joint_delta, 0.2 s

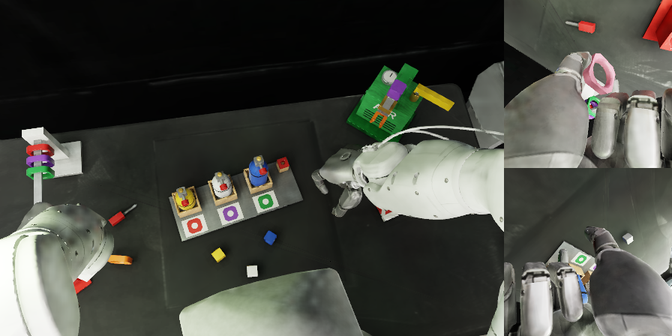R joints 139 -19 -83 108 -49 -14 1, 388 -186 100, -28 0 -96, -95 -14 28, 40, tips -55 -70 201, -52 -119 200, -27 -76 100, -7 -79 93, 14 -82 85. L joints 145 -4 -99 112 39 -31 -14, 423 333 135, 7 -13 -99, 21 97 -11, 43, tips -49 70 197, -49 124 198, -26 77 98, -6 78 94, 16 80 88. Camera 170 25 1028, 32 -6 -94, -18 -98 0

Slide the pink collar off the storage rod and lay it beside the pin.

R500500500500500500500502t500500500i500500500l500500500 L443508498447496489531457m500500500l500500500
